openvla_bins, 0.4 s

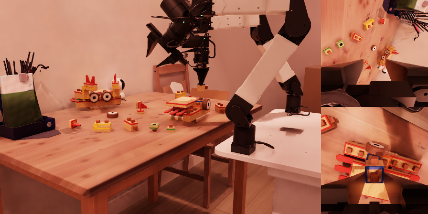R 176 -106 1324, 1 98 20, -23 20 -95, 31. L -22 -154 1010, -55 52 65, -68 -73 0, 45. Camera 334, 0 -98 -21

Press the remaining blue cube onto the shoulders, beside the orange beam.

113 150 106 127 160 134 53 128 128 128 128 128 128 131
